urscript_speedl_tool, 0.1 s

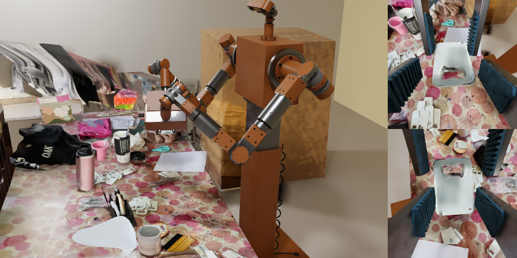R -113 626 1719, 4 82 -58, -100 0 -7, 45. L -112 621 1677, -5 64 76, 100 0 7, 64. Camera 904, 0 34 94, 100 0 0

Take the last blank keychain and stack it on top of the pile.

speedl(in_tool([0.000, 0.000, 0.000, 0.00, 0.00, 0.00]), a=5) # right
rq_move(131) # right
speedl(in_tool([0.006, 0.003, 0.002, 0.03, -0.02, -0.06]), a=5) # left
rq_move(83) # left
